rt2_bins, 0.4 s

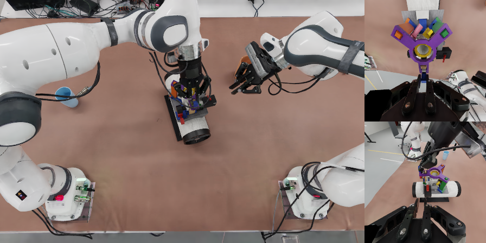R 311 -181 320, -18 62 -77, 96 28 0, 17. L 263 -32 321, -47 -13 -87, 28 -96 -1, 15. Camera -87 14 1038, 35 0 -94, -1 -100 0

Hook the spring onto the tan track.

0 128 128 128 128 128 128 205 128 128 129 128 129 129 254
